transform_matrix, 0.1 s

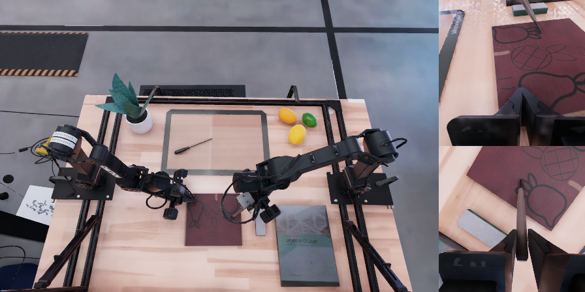R -80 -95 78, -15 23 -96, 83 55 0, 12. L -58 105 18, -13 -80 -58, -99 16 0, 0. Camera -311 10 1001, 43 0 -90, 2 -100 1
right matrix: -0.535 0.832 -0.146 -0.080 0.800 0.555 0.228 -0.095 0.271 0.005 -0.963 0.078; gripper: 0.012
left matrix: -0.091 -0.988 -0.129 -0.058 -0.572 0.158 -0.805 0.105 0.815 0.001 -0.579 0.018; gripper: 0.000

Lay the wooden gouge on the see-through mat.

right matrix: -0.532 0.834 -0.145 -0.077 0.802 0.551 0.229 -0.097 0.271 0.006 -0.963 0.086; gripper: 0.000
left matrix: -0.098 -0.987 -0.128 -0.057 -0.594 0.162 -0.788 0.107 0.799 -0.002 -0.602 0.014
